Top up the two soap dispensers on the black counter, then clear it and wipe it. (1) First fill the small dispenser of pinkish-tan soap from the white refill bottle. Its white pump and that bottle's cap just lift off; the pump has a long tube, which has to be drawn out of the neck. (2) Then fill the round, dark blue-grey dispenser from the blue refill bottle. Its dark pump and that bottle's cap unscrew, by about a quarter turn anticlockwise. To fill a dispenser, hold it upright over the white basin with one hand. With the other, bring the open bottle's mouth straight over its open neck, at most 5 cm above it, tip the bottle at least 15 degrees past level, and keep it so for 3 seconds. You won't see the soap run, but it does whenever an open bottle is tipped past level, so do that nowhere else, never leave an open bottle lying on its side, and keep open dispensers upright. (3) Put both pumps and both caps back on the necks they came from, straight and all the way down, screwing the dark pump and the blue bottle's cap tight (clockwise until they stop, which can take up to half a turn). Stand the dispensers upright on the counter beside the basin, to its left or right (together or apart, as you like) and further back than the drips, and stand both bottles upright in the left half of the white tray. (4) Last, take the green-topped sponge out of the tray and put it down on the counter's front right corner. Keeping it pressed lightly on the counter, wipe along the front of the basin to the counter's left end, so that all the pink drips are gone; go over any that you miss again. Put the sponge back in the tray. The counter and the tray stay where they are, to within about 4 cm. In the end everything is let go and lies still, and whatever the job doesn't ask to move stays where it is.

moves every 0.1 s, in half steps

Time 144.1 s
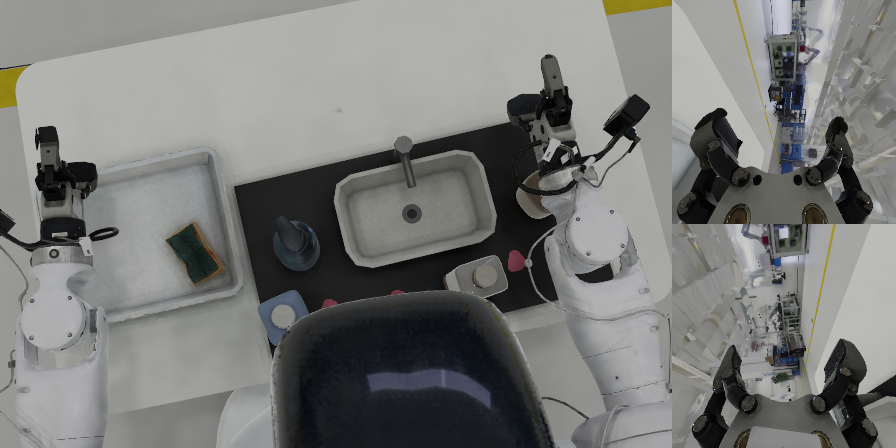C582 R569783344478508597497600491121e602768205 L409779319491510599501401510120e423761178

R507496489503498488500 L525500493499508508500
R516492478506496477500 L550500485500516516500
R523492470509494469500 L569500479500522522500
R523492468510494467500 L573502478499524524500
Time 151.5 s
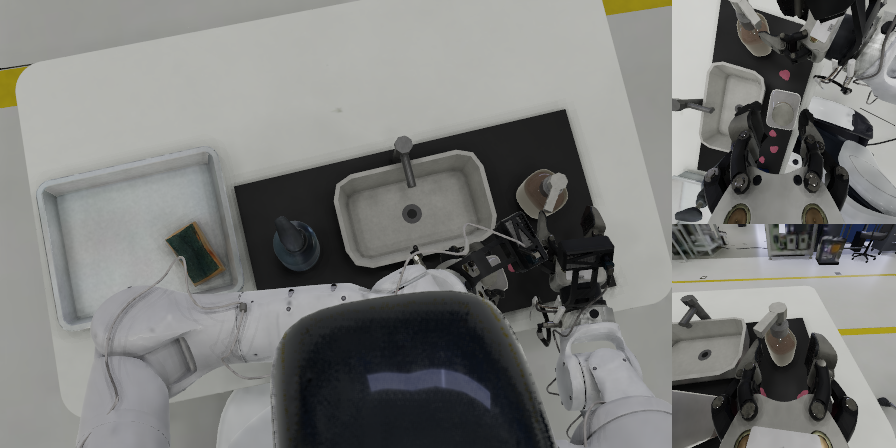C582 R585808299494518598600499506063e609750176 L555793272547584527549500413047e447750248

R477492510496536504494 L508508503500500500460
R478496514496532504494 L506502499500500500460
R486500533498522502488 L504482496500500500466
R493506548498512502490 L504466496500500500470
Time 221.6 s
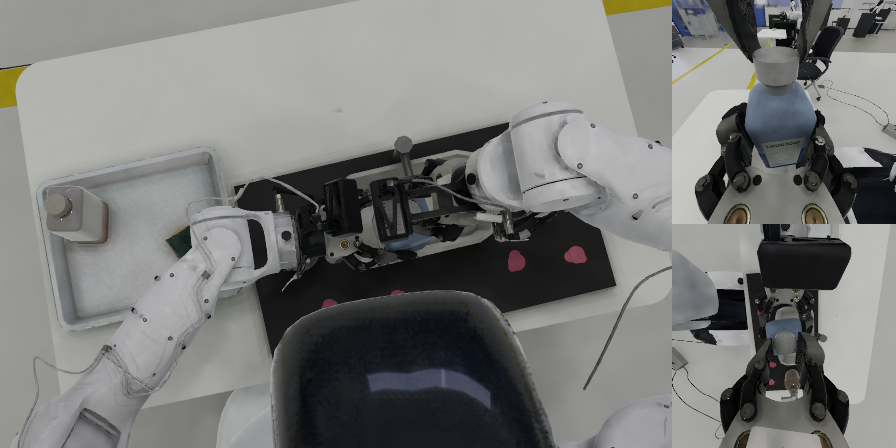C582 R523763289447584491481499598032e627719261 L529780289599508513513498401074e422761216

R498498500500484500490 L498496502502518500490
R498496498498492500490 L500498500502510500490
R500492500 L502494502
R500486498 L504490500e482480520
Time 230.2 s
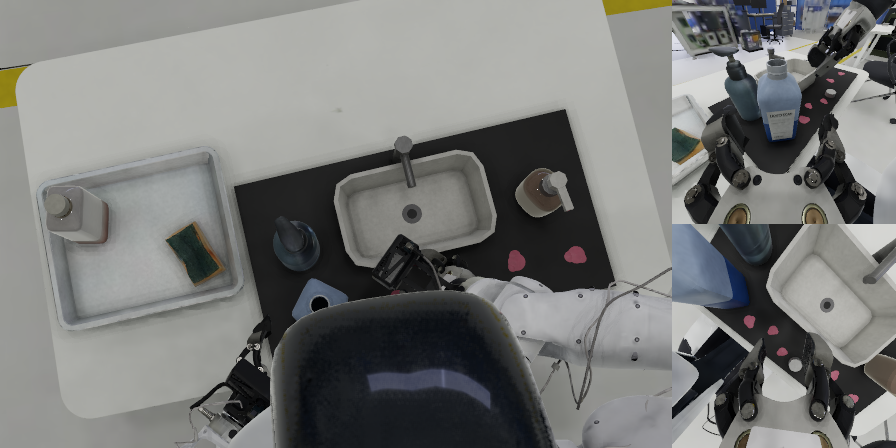C582 R529813274457585531557499582053e630735246 L492810253558507581581500442102e407749174

R454474519
R447474523500504502500
R430466531502506504500e450544531
R456478519e466530517
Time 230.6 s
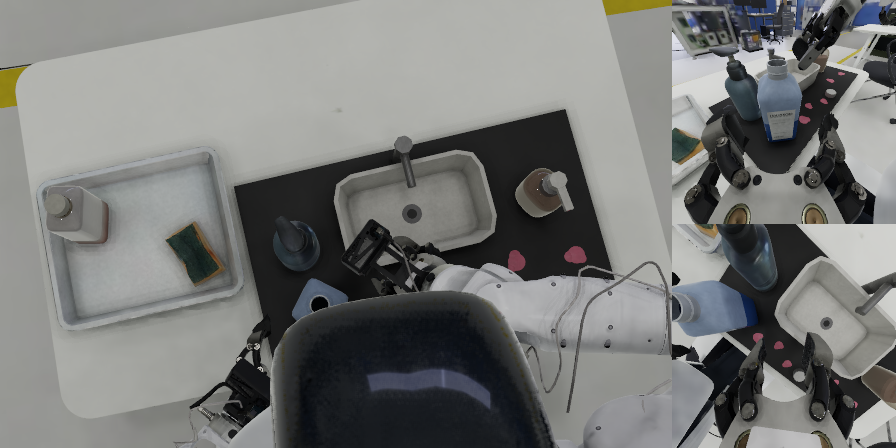C582 R519808278457584532559500580053e623741251 L492810253558507581582500442102e407749174

R456478517502504502508
R450478521500504498508
R431466529502504502505
R456476521
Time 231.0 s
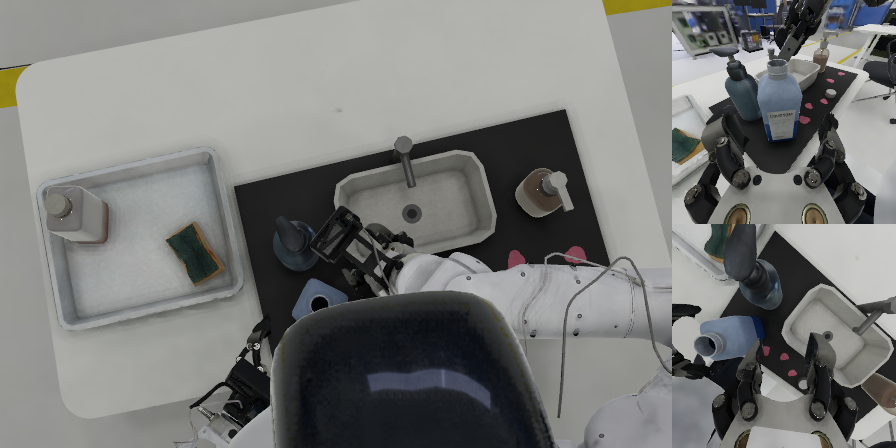C582 R510804281458585533561500579060e615746256 L492810253558507581582500442102e407749174

R456478513502502502508
R453480509500504500508
R445476508500504500505e442528518
R455484507e451526509
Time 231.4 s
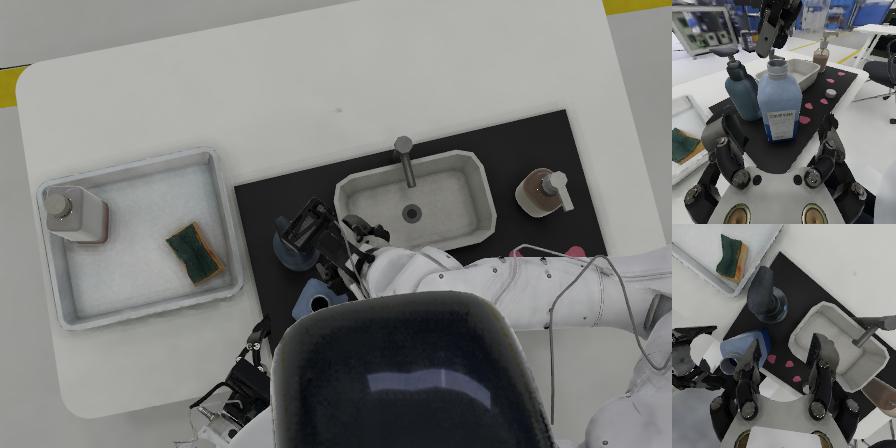C582 R501800283459584534563499578067e605750261 L492810253558507581582500442102e407749174

R472490503
R478494502
R480494502500504502500
R478492500
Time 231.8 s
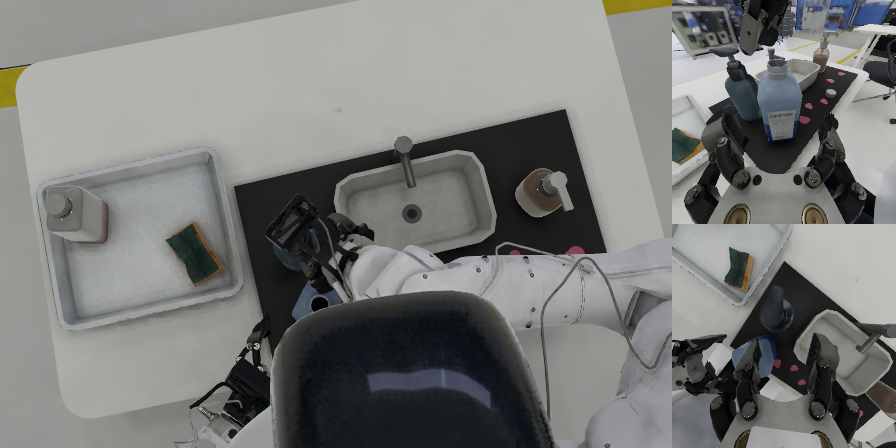C582 R496798284459584535564500577067e600752262 L492810253558507581582500442102e407749174

R482494498
R484494498
R484496500e480512496
R484496500e480514496
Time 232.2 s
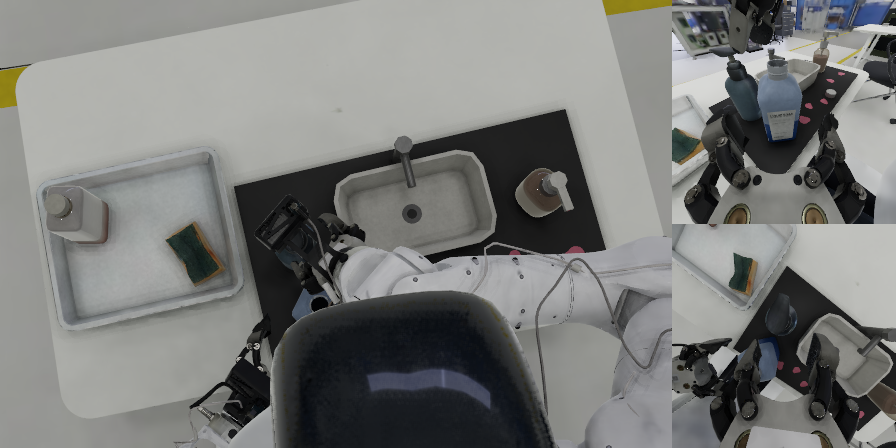C582 R493797283459584535564500576067e597753263 L492810253558507581582500442102e407749174

R486496497500502500500
R492498499
hold
hold
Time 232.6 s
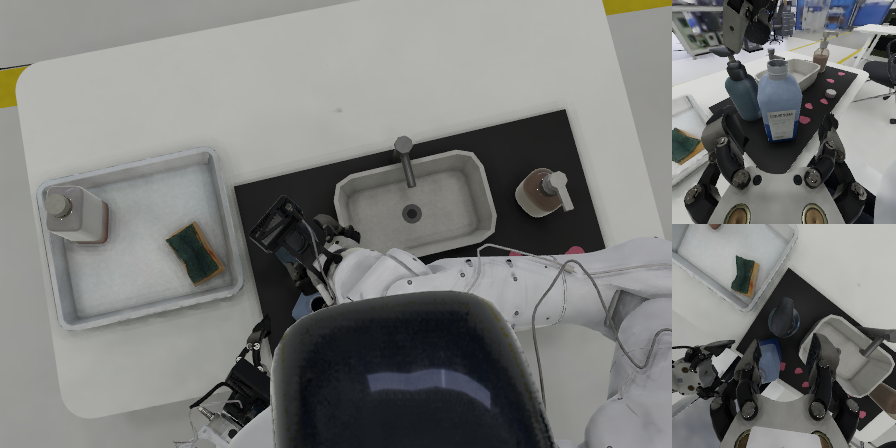C582 R491797283459584535565500576067e594754262 L492810253558507581582500442102e406748174

hold
hold
R489516507500504500490 L493474487
R480534514500506500490 L484446476
R485528508500504500494 L488460479
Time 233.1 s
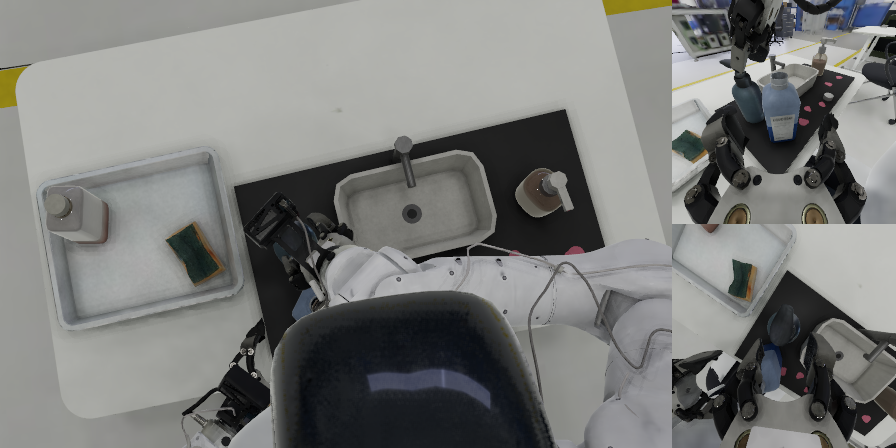C582 R489800285460584537567499574059e592755262 L490805251558507581582500442102e403745173

R489524507498502500495 L490460479
R487524511 L485448474
R487528511e484522480 L483440470
R489522507e486522478 L483440470
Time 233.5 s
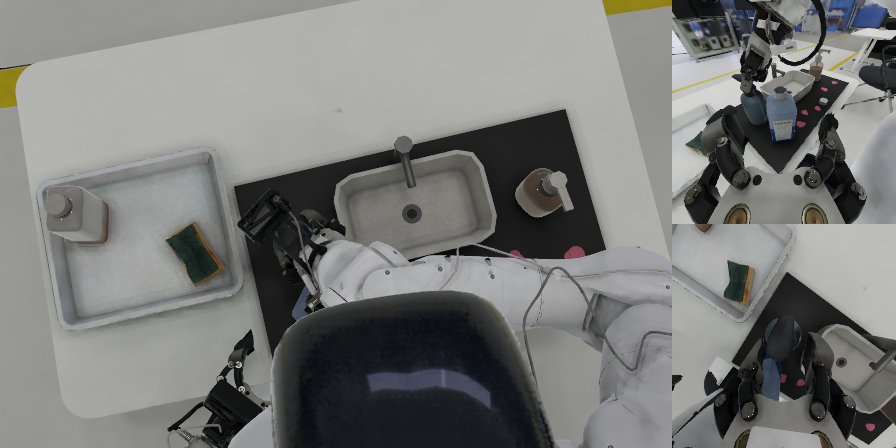C582 R487805287460584537567499574055e590758260 L487793246558507581582500442102e396735172

R492518503 L483438470
R494512503 L483438470
R496506504500502500460 L486438482498504498500
R498502500500502500460 L488436495
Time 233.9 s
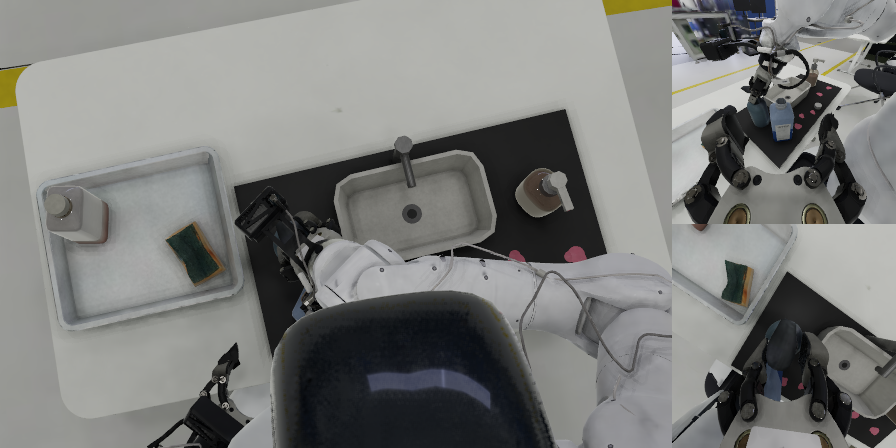C582 R486807288461584537568500573040e588759259 L483781242559507581581499441102e390724174

R500484498500500500460 L501456528500506500500
R500468498500498500463e500500500 L512480556500510500500
R498466502502498502463e498500500 L510490555502506500500
R502458498502496502463 L512496558504504500500
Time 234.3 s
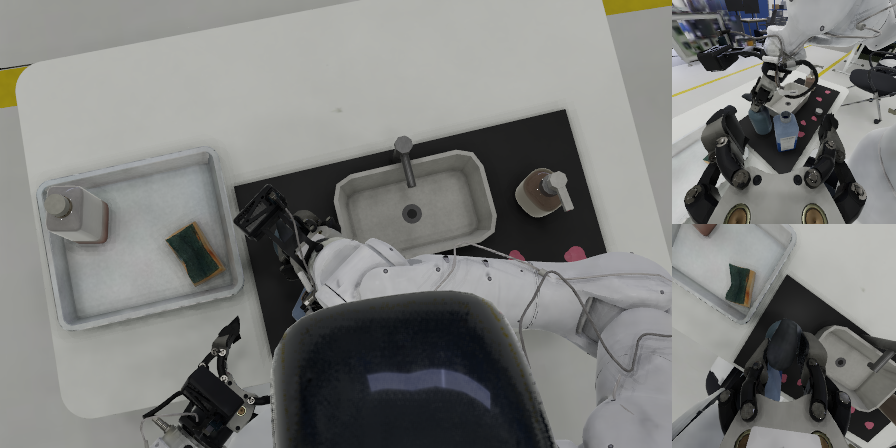C582 R486802287461584536567499574038e589759259 L485777251563507577578499437102e388722178

R511448493500490500490 L520504562502506500500
R512442499502488502490 L519506568502506500500
R524440501502484502490 L523514565502504500505
R534438498500480500490 L529522563502502500505
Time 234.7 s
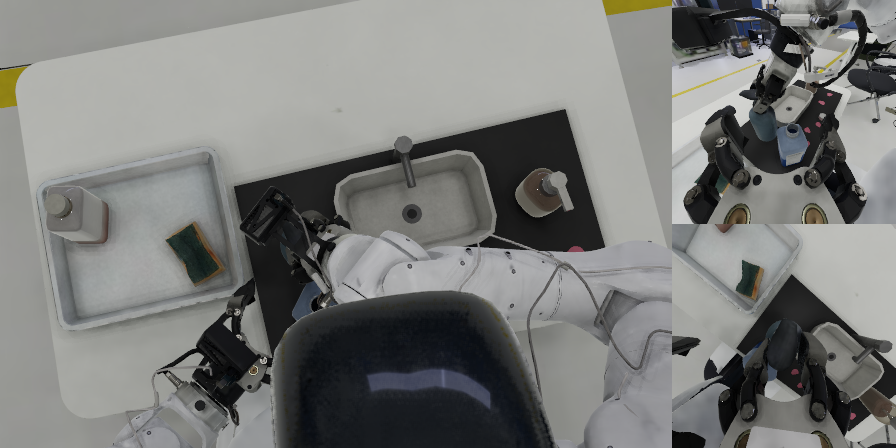C582 R490792285457585531559500581038e594754262 L490779263566507575575499434105e391731180

R536438504502482502490e547452527 L528522559
R534440506504482502490e551446528 L523518547
R535446510504482500490 L519516534
R531452507502484500490 L518516524
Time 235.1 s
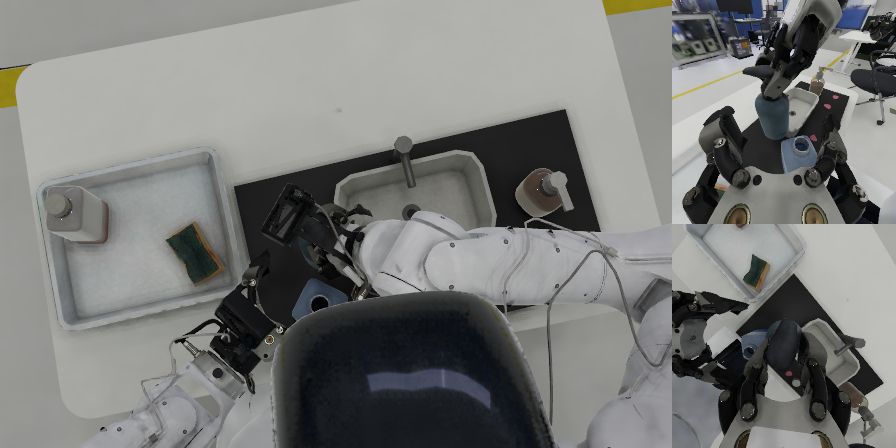C582 R497781285453585525547500588038e602746266 L494783272566507575575500434107e396740182

R525462507502488500490 L514514518e520526500
R515476506502494502490e525464513 L511510511
R512480503502496502490e525462515 L503504506
R515480506502494500490 L502504500
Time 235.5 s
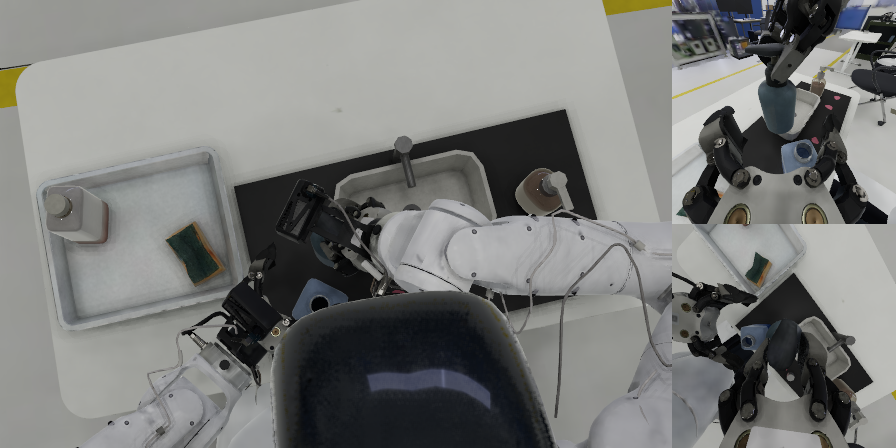C582 R500777286451584523543500590038e607741267 L496784274566507575575500434107e398743182

R512480503502494500490
R510482503502496500490
R508484501500494500490e515472508
R508486503e517468510
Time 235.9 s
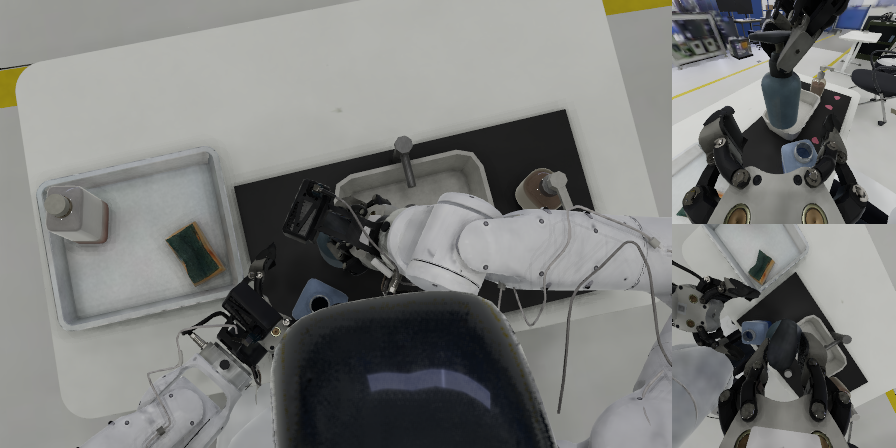C582 R503774286451585520539500592038e610737268 L496784274566507575575500434107e398743182

R509484507502496500490
R506488501
R502492502
R500496500
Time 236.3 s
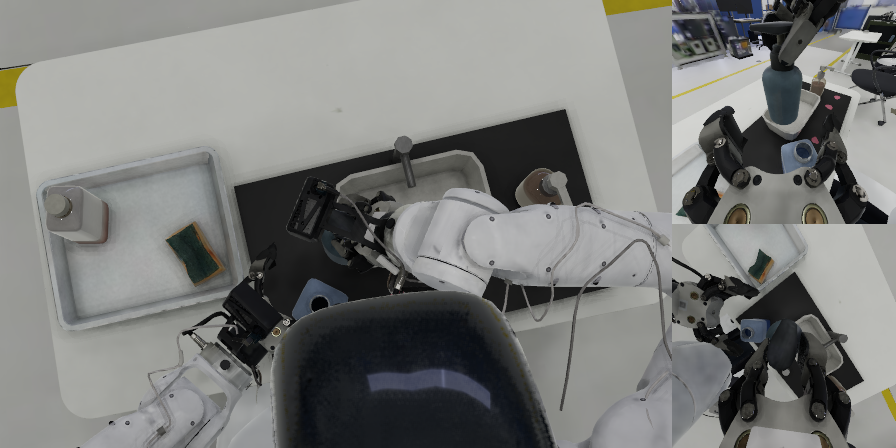C582 R504772286451585520537500593038e611734269 L496784274566507575575500434107e399744182

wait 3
L520502522500500500492
L542506543500500498492
L534498538502500496495
L532500538502500498483
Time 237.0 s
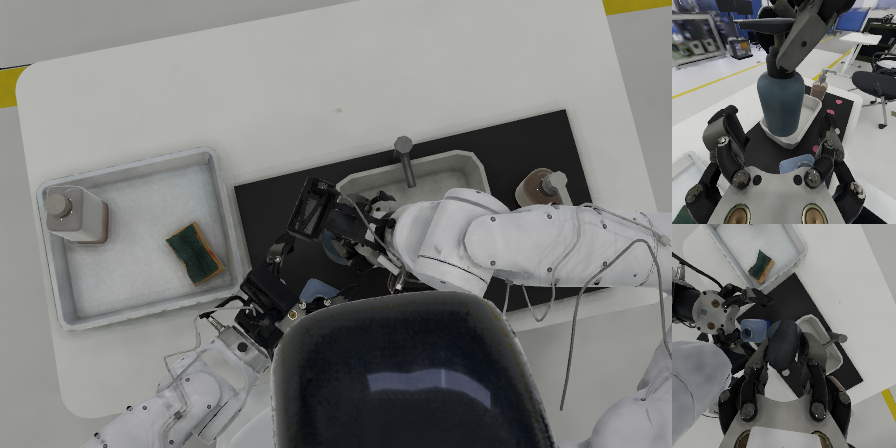C582 R504772286450584520537500593038e612734269 L502785280566506575575499434097e404750185

Re505480507 L541506547500500500484
Re507478509 L533498534500500498490
R502500504 L522498524
L518502522
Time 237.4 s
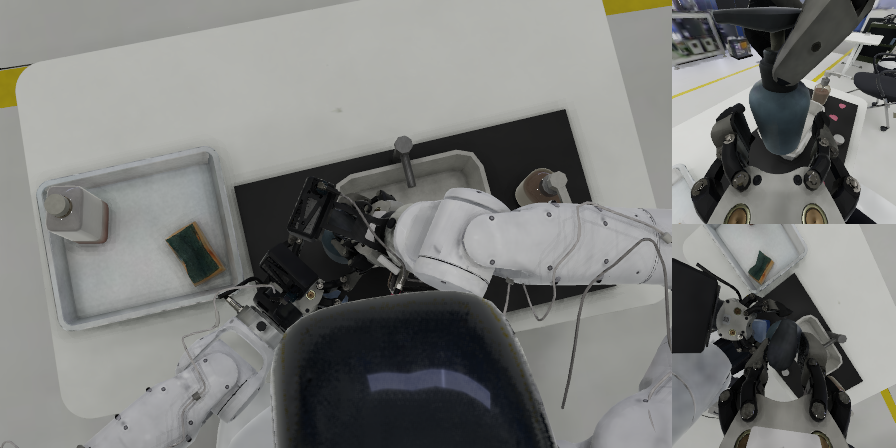C582 R504772286450584520537500593038e612732270 L508786287566506575575498434085e409755189

L514498516500502500460
L506498505502502500460
L502500500502500500460
L502500498500500500460
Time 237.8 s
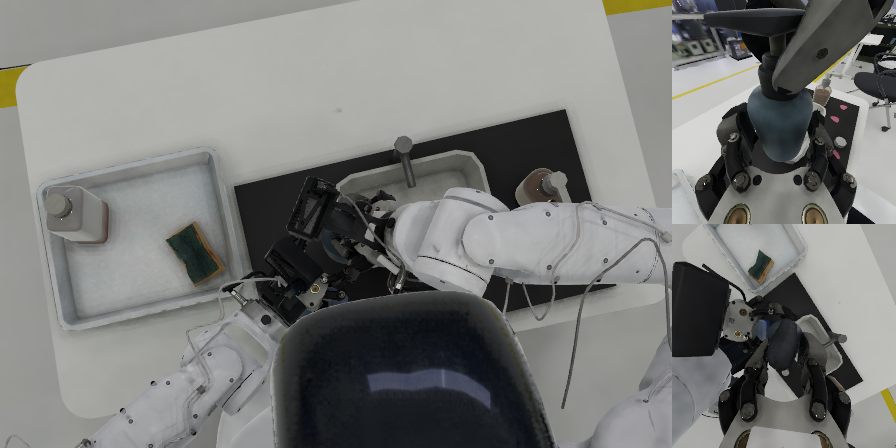C582 R504772286450584520537500593038e612731270 L509786288566506575575499434073e410756191

L502498498500500498460
R500500498500494500490 L502498498500506498490
R500500498500488500490 L502498498500512500490
R498498500500480502490 L500498498502520500490
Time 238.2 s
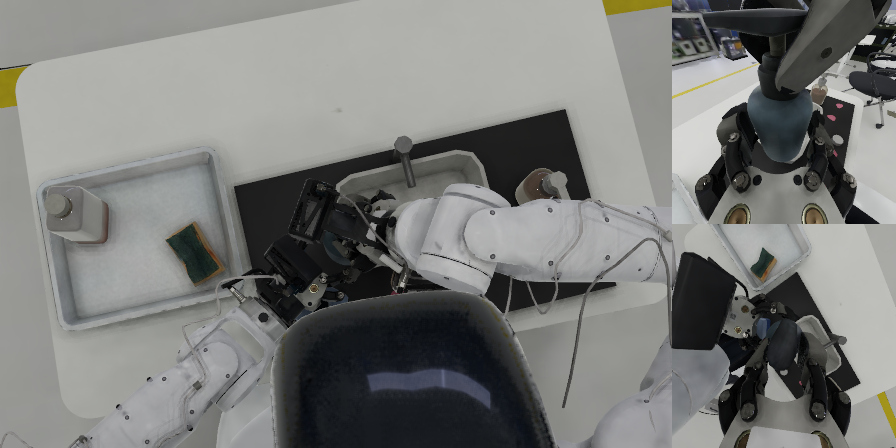C582 R504772286449585517531500595038e613731270 L509786287571506570571498429073e409755192

R498498500500474502490e510482501 L500498500502526500490
R498498502502474502490e508480503 L500498500502528500490
R500498504502474500490 L500496502502526500490
R500498502500474500490 L500498500502526500490
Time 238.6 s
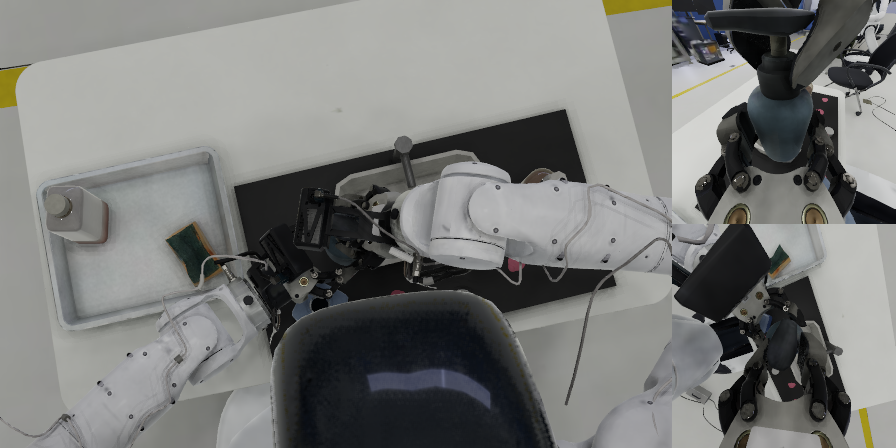C582 R504772285447584506512500599038e614728270 L510786287583505555555498417073e406753198

R500498502500474500490 L500498500502526500490
R500498502500474500490 L500498500502526500490
R500498504500476500490 L500498502502526502490
R500498504500476500490 L500498502502528502490
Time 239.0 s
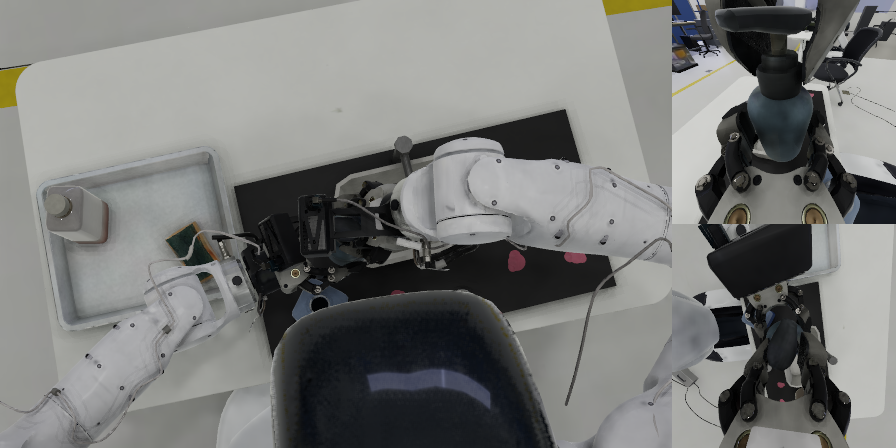C582 R504772285446584495492501600038e613727271 L510786286592506538538499407073e405751205

R500496504500474500490 L500496502502528500490
R500496504500474500490 L500498502502526500490
R502496504500474500490 L500498502500526500490
R502498504500480500490 L502498500500520500490
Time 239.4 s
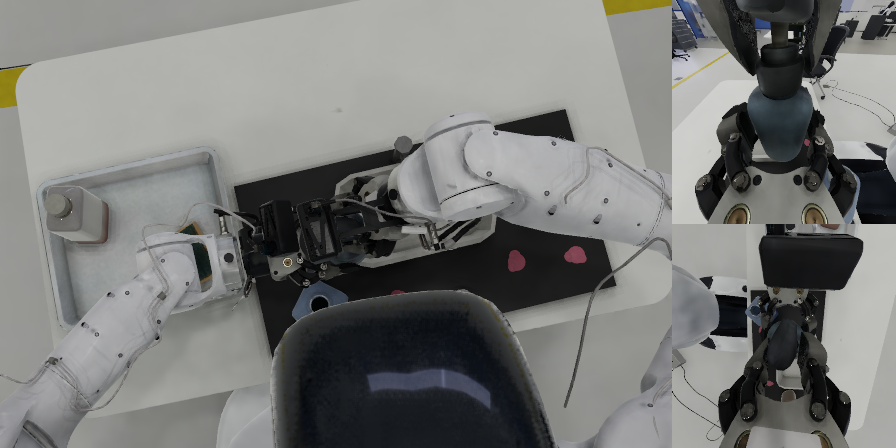C582 R503771284448584484473501596038e611726273 L510786285598506520520499402073e406751213

R501500506500486498490 L502496504502516498490
R502494502500494498490 L502498500502508498490
R502490504
R502480502 Le493488513
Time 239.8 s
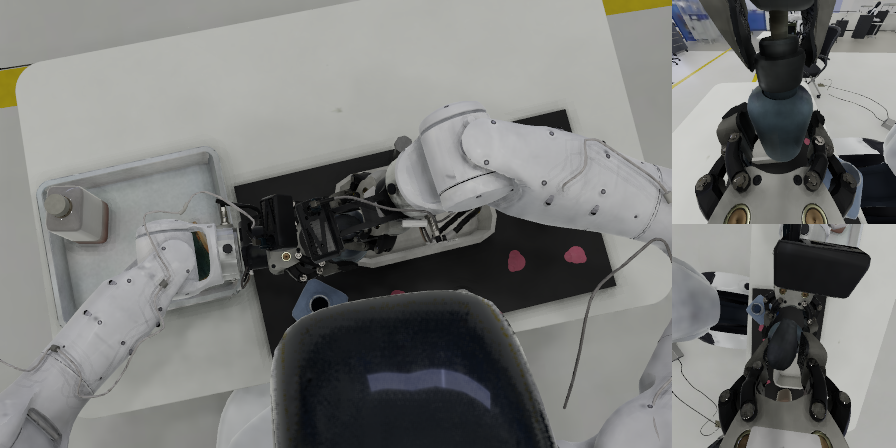C582 R503770285449584482469501595038e610725274 L510786285599505515515499401073e407750216

R502476502 Le490486515
R500476502
R502486504e503478506
R502490502e503478506
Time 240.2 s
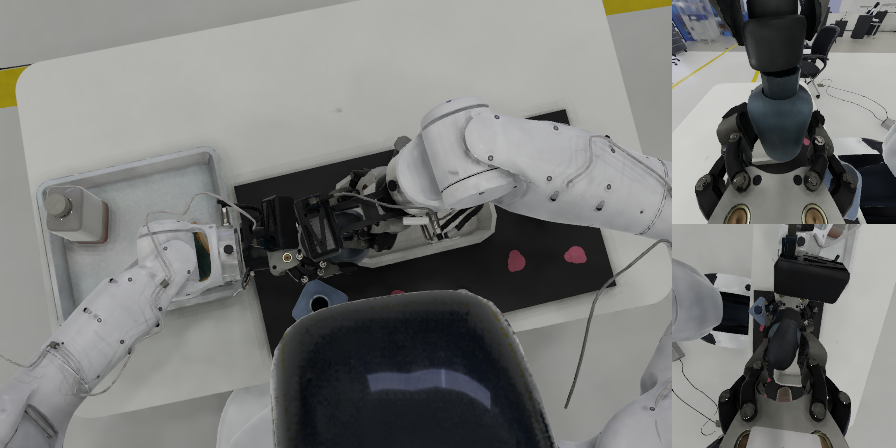C582 R503765285448584482469501595038e610722275 L510786285599505514514500401073e406749217

R504490502
R502488500
R502486500 Le493488513
R502486500 Le493488513
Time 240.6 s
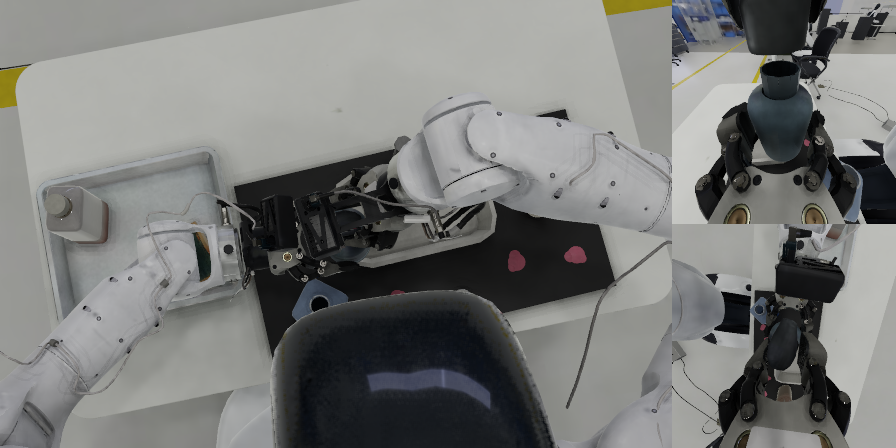C582 R503763285449584482469501595038e611720276 L510786285599505515515500401073e405748218

R502492502
hold
Re502488502
Re502488502
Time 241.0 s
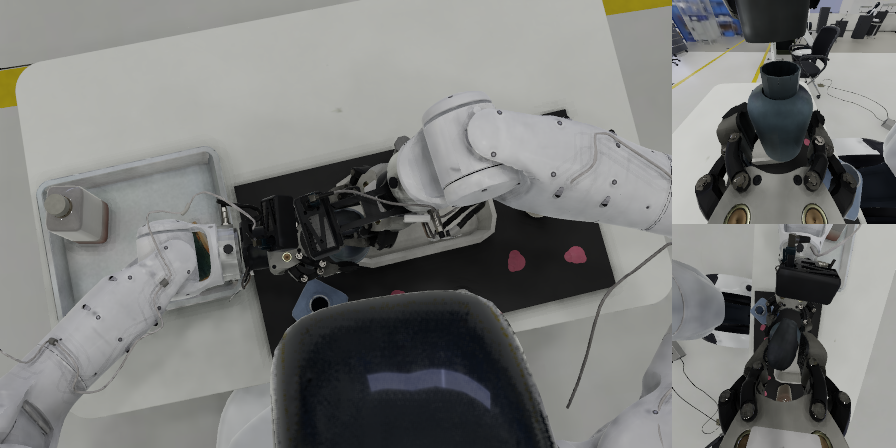C582 R503762285449584482469501595038e611719276 L510786285599505515515500401073e405748219

hold
hold
hold
hold
hold
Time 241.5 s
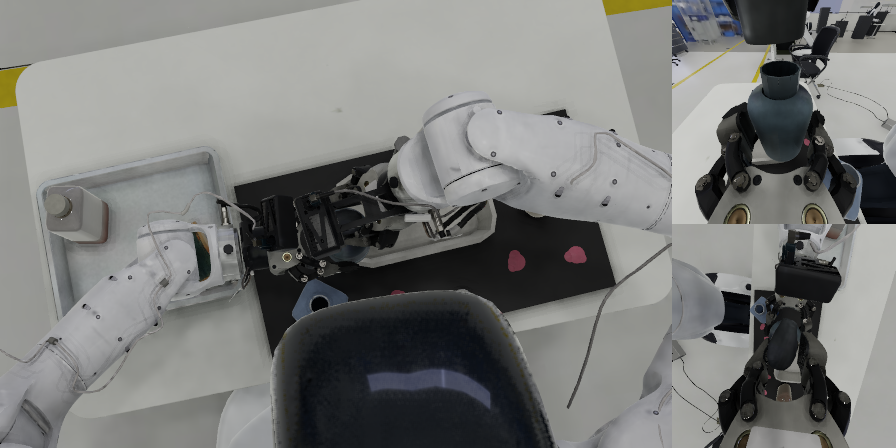C582 R504762285449584482469501595038e611718276 L510786285599505515515500401073e405747219

hold
hold
R529498493 L495492514500490500490
R558496486 L489482527500482500490
R553496490 L490484521500484500490
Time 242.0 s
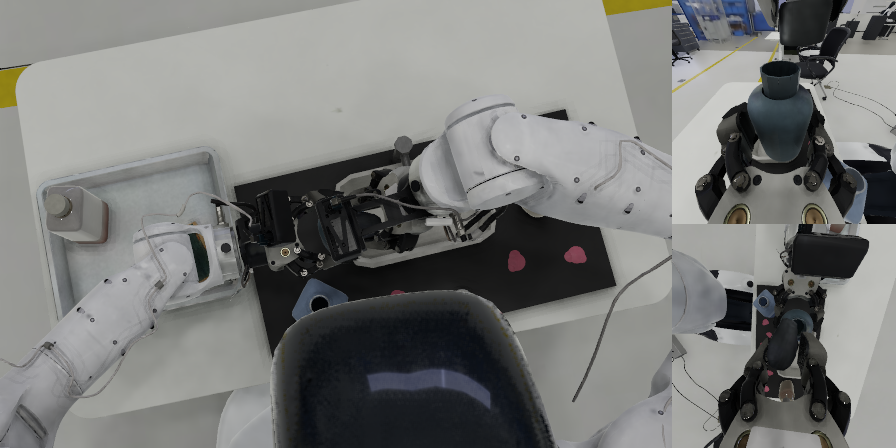C582 R511762284449584482469501595038e617717272 L509784289597505523523500403073e403747217

R546512483500504500490 L494478521500482500490
R551526475500508500490 L495472528498474500490
R547528477500508500490 L495472524500478500490
R531542473500508500490 L501478512500486500490
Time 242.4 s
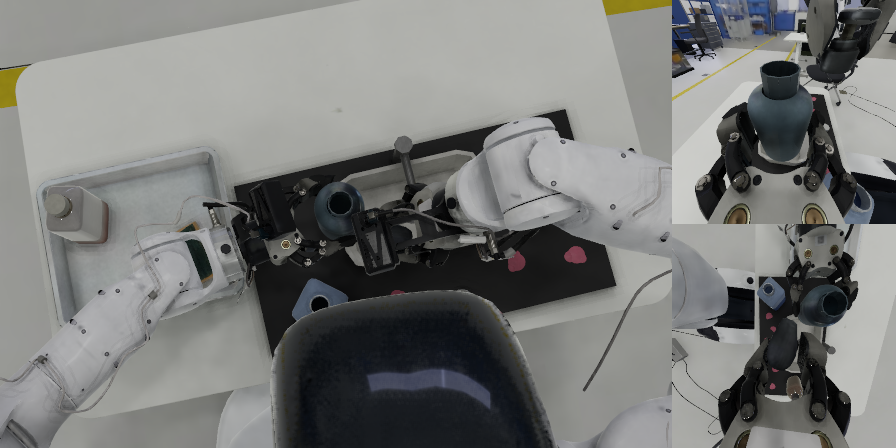C582 R519766280448584486474500597038e626717263 L508779294593505537537500407073e402746214

R519558470500508500490 L503480512500486500490
R518570462498510500490 L505478513500486500490
R511544473498506500490 L504486504500492500490
R509544473496506500490 L502494500
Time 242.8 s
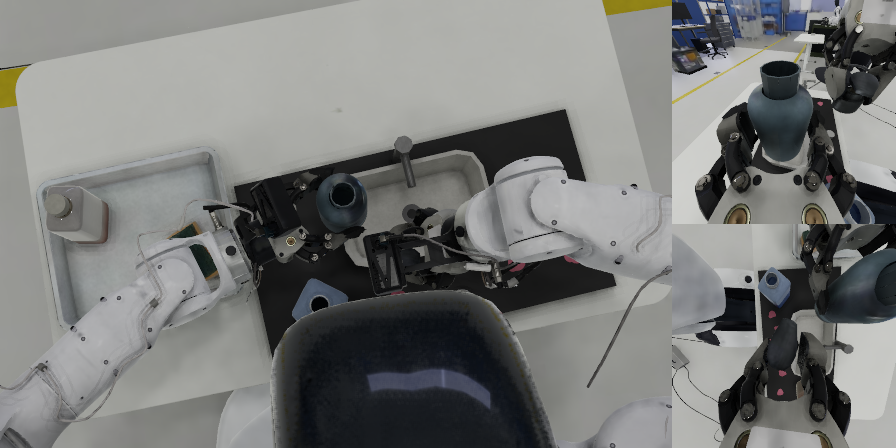C582 R522777276447584489480500598038e630719257 L508776296590505544544500410073e401746212

R509556475500510500490
R516570463498510500490
R509546469496506500490
R509548471496506500490
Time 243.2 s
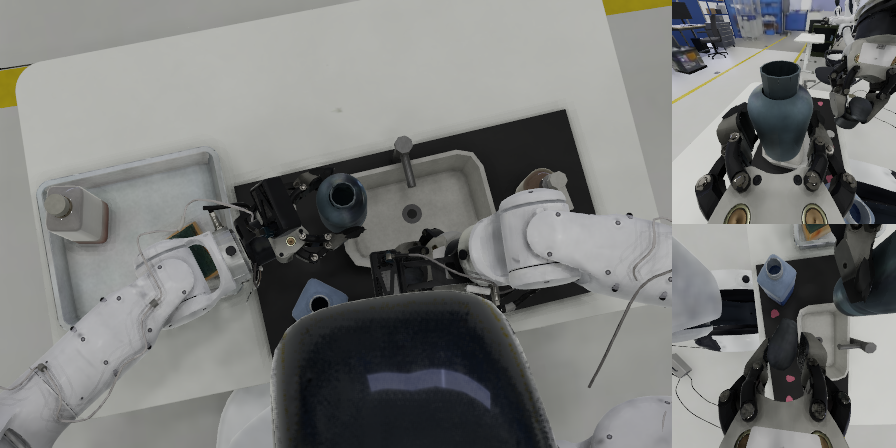C582 R524787271446584493487500599038e632722253 L508776296590505544544500410073e401746212

R509558473500508500490
R516570463498510500490
R509546471496506500490
R509548475496510500490
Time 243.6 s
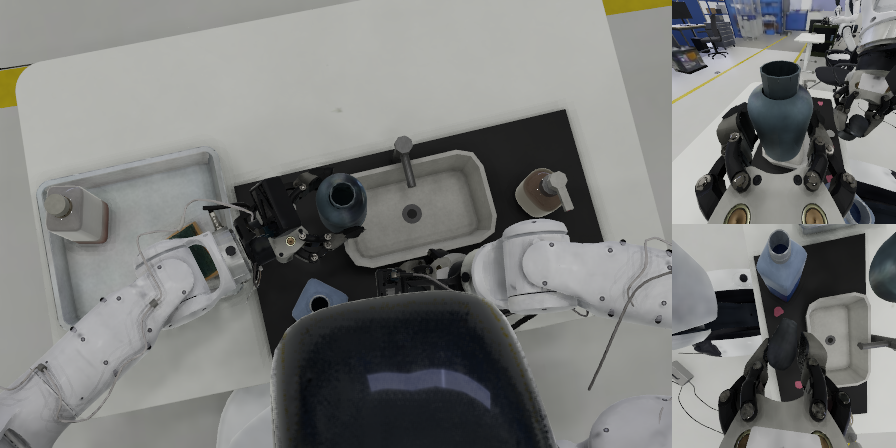C582 R526798267445584496493500600038e633724249 L508776296590505544544500410073e401746212

R504560484500516500490
R509576473496516500490
R504550478496510500490e498524484
R504550482498512500490e496528485
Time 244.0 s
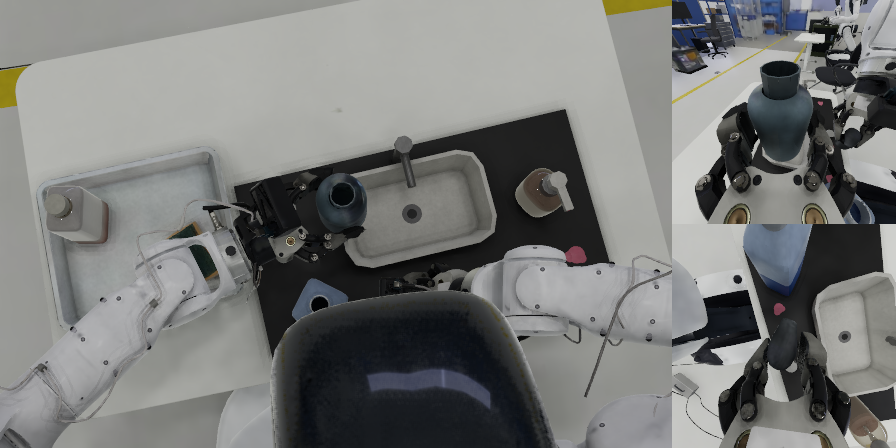C582 R527810264445584502504500600038e633728247 L508776296590505544544500410073e401746212

R499560490500516502490
R502576482498518500490
R502552484498512500490
R500544484498506500490
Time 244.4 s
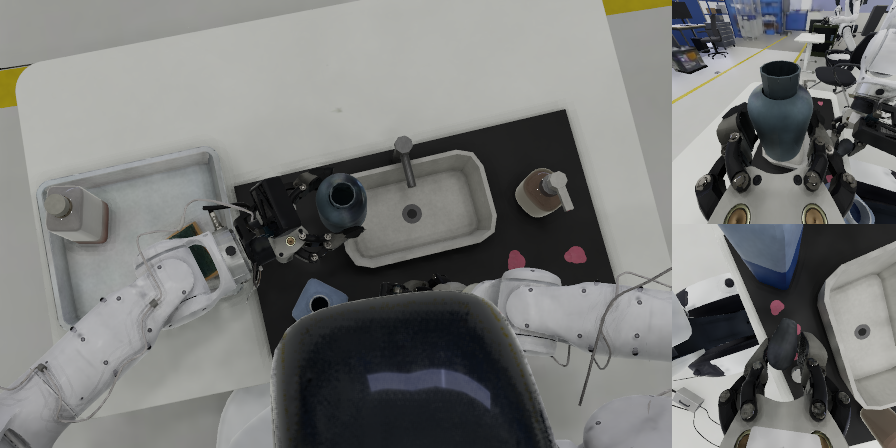C582 R528821262445583508514500599038e631733246 L508776296590505544544500410073e401746212

R499544494500506500490
R499544492498506500490
R499536494
R501528494500502500490
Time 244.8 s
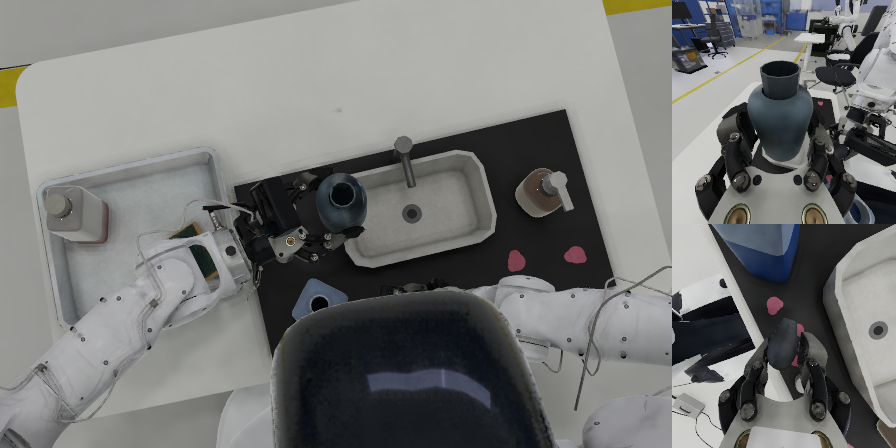C582 R528829262446583509518501598038e629737246 L508776296590505544544500410073e401746212

R500522496
R498518496
R496516498
R498514498
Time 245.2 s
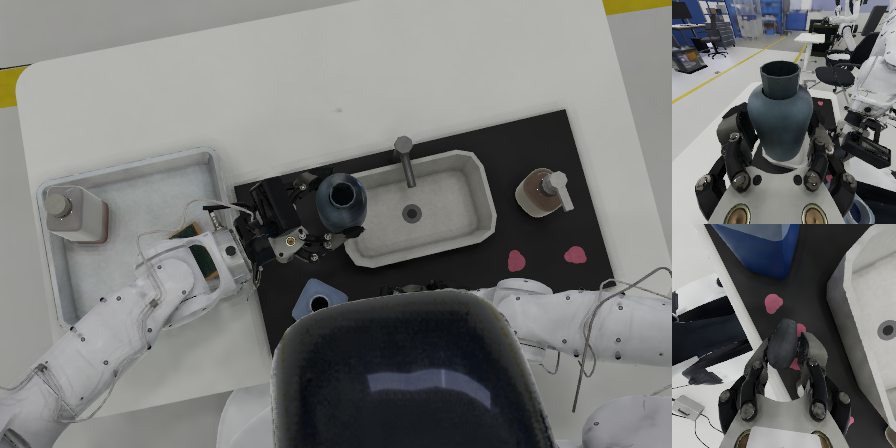C582 R528832262446583510519501598038e628738246 L508776296590505544544500410073e401746212

R498514498
R498512498
R498510496
R498506496498500500522
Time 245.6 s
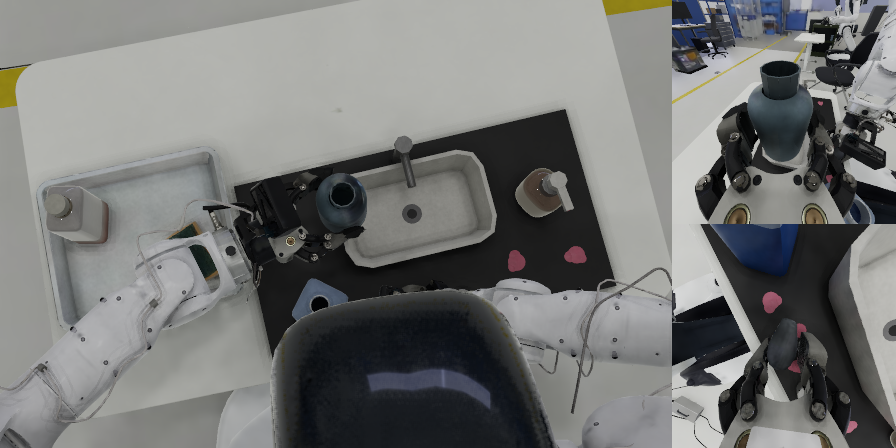C582 R528835262446583510519501598039e628739246 L508776296590505544544500410073e401746212

R496502496498500500522
R496500496500500500519
R498500498500500500505
hold
